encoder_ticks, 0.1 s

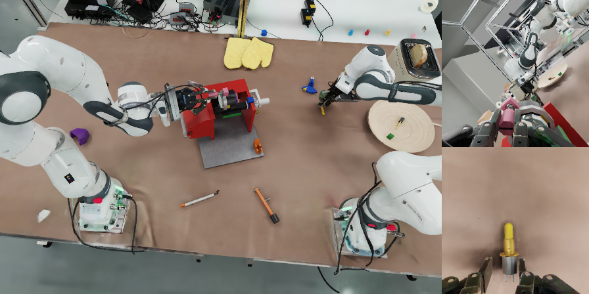R joints -66 66 71 -122 -66 126 -150, 537 -422 26, -3 24 -97, -26 94 24, 34. L joints -47 -8 11 -160 -140 112 -154, 343 104 285, 31 -95 1, -71 -24 -66, 17. Camera -283 28 1110, 44 3 -90, 9 -100 1
1302,2802,2856,661,1298,3480,339,34,1517,1957,2168,228,460,3323,296,17

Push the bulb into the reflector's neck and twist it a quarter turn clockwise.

1310,2811,2855,667,1299,3474,341,34,1510,1960,2160,239,448,3335,295,0
